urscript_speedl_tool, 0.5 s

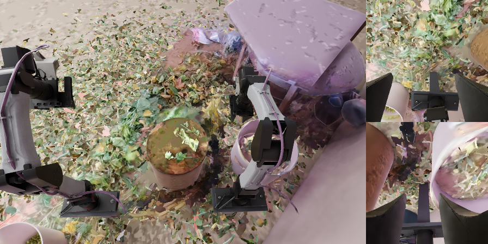R 260 805 486, 1 99 16, 100 -1 -2, 44. L -422 617 422, -3 87 49, 100 1 6, 87. Camera 1218, 1 86 50, 100 -2 0

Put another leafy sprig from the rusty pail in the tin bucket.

speedl(in_tool([-0.026, -0.289, -0.032, 0.12, -0.06, -1.01]), a=5) # right
rq_move(127) # right
speedl(in_tool([0.000, 0.000, 0.000, 0.00, 0.00, 0.00]), a=5) # left
rq_move(0) # left
